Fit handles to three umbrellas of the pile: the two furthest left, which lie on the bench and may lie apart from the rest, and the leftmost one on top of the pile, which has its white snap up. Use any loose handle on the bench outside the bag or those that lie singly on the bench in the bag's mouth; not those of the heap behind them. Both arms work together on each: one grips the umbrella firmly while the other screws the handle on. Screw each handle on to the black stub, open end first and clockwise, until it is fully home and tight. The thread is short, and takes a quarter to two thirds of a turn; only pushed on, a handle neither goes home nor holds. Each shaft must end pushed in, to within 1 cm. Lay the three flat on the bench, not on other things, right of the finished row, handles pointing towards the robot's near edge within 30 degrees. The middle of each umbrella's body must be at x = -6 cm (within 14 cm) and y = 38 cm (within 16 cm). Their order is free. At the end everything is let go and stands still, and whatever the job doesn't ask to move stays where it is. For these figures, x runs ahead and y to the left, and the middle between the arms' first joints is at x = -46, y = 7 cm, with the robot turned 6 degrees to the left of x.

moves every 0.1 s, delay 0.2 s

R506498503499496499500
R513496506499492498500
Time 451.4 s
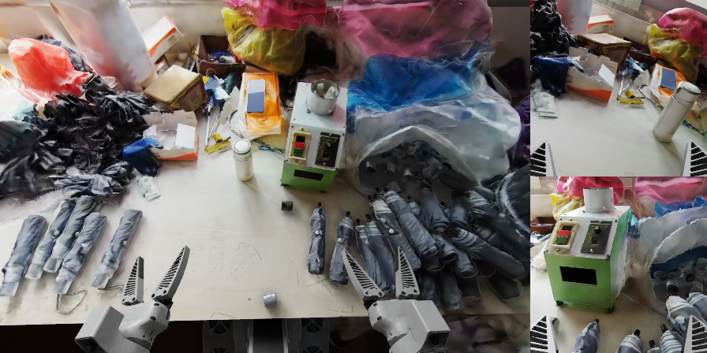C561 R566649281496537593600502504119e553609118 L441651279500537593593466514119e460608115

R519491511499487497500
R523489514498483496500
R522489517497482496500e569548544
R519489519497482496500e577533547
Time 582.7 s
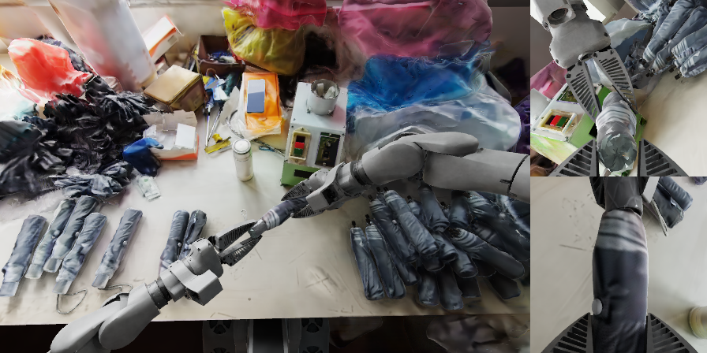C561 R519667312447584504447463576047e613559249 L498658296576521561523580444036e382602186

L499498501516504511490
L499498501516504512490
L500499502515504512490
L501499503515504512490e501503498
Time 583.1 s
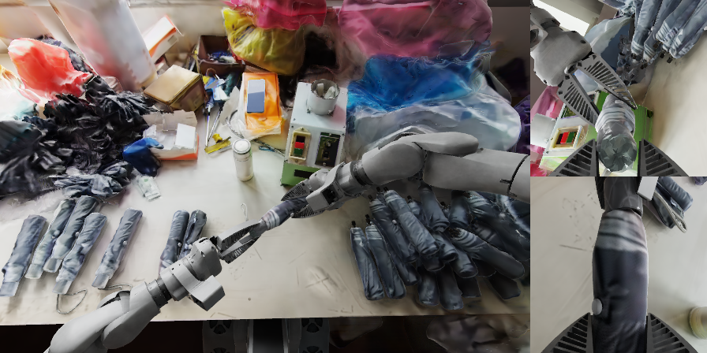C561 R519667312446584504447463576047e613559249 L498658296577520561505593463036e382603185

L501498503516504512490e501504497
L500497501516504511490
L500496501516504511490
L500496501516504511490
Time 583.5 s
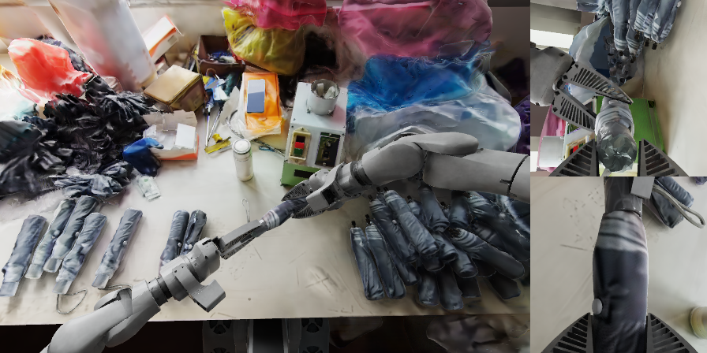C561 R519667312447584504447463576047e613559249 L499658296577521561485598485036e382602186

L501496501516504511490
L501496500516504511490e501502496
L501496500516504511490e501503495
L501496500516504510490
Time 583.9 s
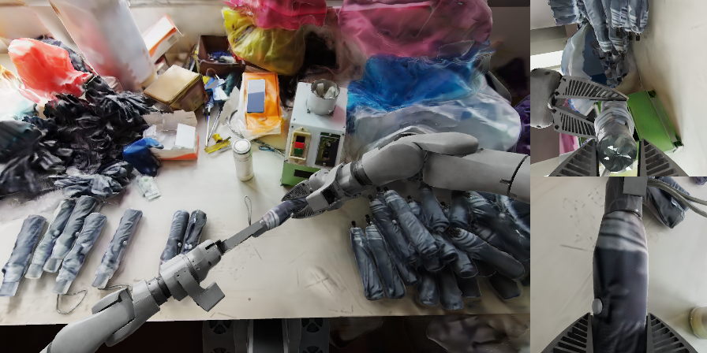C561 R519667312447584504447463576047e613559249 L498658296577521560467594509036e382601186

L502496500516504511490
L500500500500500500490
L500500500500500500490
L500500500503501502490
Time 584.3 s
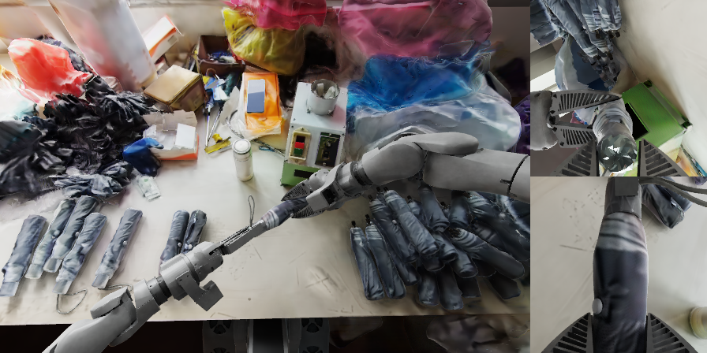C561 R519667312446584504447463576047e613559249 L498658296577521561457587523036e382602185

hold
hold
hold
L500499500500500500525
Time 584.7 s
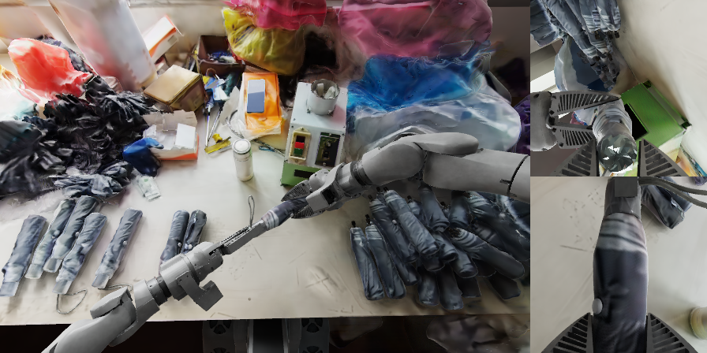C561 R519667312446584504447463576047e613559249 L498658296577522560456586526036e382601186

L500499500500500500525
L500499500500500499523
L500499501
hold
hold
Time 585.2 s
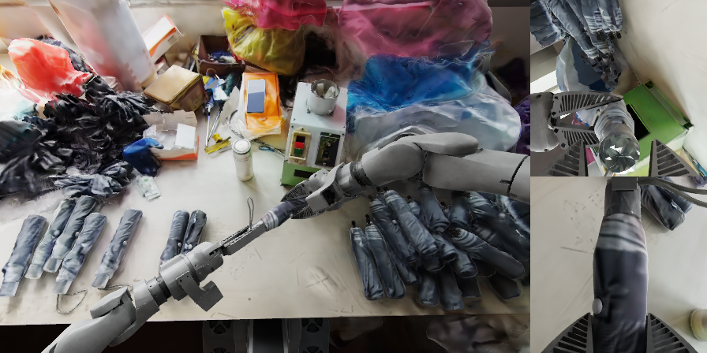C561 R519667312446584504447463576047e613559249 L499658296577521560456586526059e381600185

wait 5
L491498494
L482495487
L477497476496499499500
L476500469493499497500e497482465
L479505467491500496500e500492461
